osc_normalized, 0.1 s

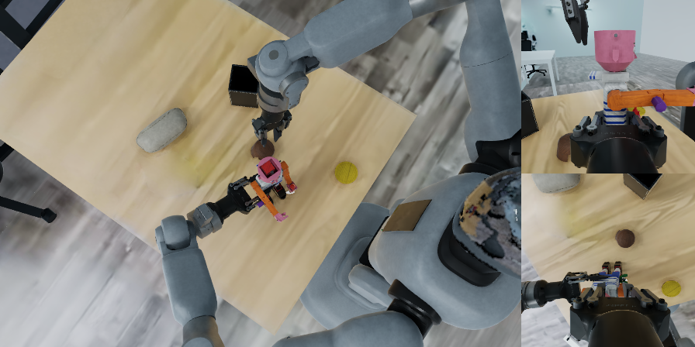R 432 -24 282, -7 20 -98, -45 -88 -15, 30. L 391 34 155, -33 -90 -27, -94 35 0, 37. Camera 251 250 1356, 14 -18 -97, -82 -57 -1

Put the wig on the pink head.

[0.019, -0.046, -0.090, 0.044, 0.036, -0.034, 0.42, 0.000, 0.000, 0.000, 0.000, 0.000, 0.000, 1.00]
